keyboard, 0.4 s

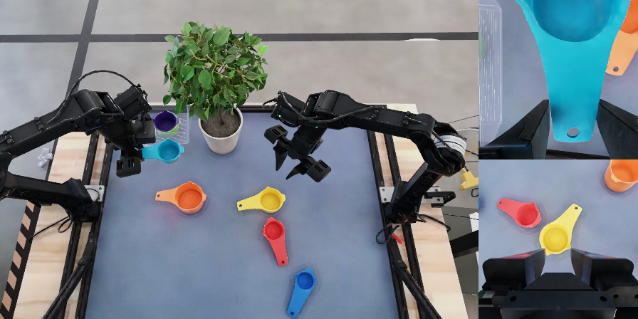R 124 855 356, -35 87 -35, -70 1 72, 32. L -262 857 410, 20 98 3, 16 -1 -99, 32. Camera 1027, 1 91 42, 100 -1 0

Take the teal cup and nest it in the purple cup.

L> a13 f5 w92 e3 l1 x32
